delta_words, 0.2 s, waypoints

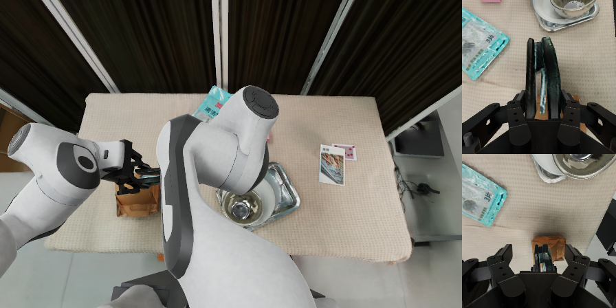R -83 642 227, -41 91 0, 2 1 -100, 74. L -253 719 210, 43 90 4, 7 1 -100, 46. Camera 877, 1 93 37, 100 -1 0

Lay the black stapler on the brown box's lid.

R right 31 down 3 near 9 tipnear 1 ccw 4 tipright 3 close 34 L left 48 down 16 near 8 tipnear 1 cw 1 close 40
